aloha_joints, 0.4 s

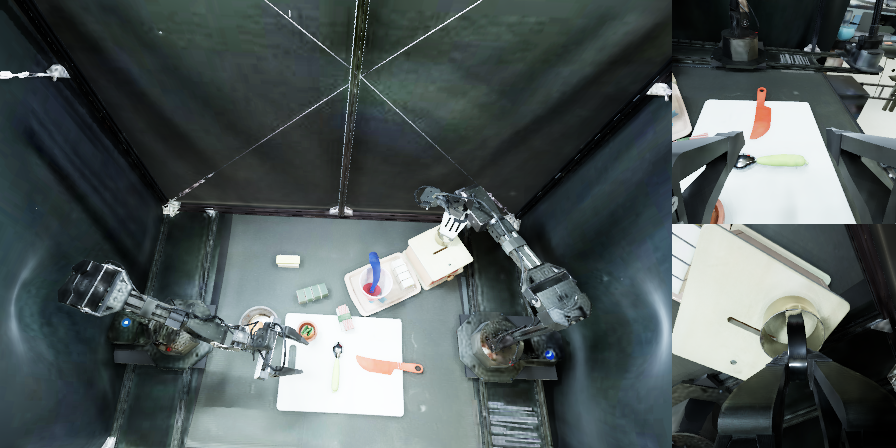R joints -65 -2 12 0 79 -34, 310 -323 183, 0 -1 -100, 87 -49 1, 8. L joints -13 -19 61 -10 -26 2, -71 93 180, -17 -94 -29, -98 14 12, 64. Camera -189 37 1257, 42 -2 -91, 3 -100 3
[-0.223, -0.334, 1.069, -0.172, -0.462, 0.027, 1.00, -1.141, -0.036, 0.207, 0.001, 1.384, -0.596, 0.13]

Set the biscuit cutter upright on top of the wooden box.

[-0.196, -0.325, 1.023, -0.152, -0.365, -0.059, 1.00, -1.145, -0.035, 0.207, 0.004, 1.382, -0.599, 0.54]
